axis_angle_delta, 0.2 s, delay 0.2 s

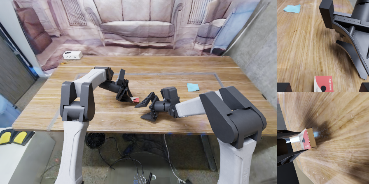R 387 33 45, 35 80 -48, -28 -40 -87, 73. L 479 86 44, -5 -89 -45, -100 1 8, 32. Camera -14 25 626, 69 2 -73, 2 -100 -1

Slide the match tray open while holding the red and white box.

right position: 0.0 0.0 0.0; gripper: 7.4
left position: -4.7 0.8 0.2; rotation: 0.35 -0.34 -0.87 12.6; gripper: 2.9
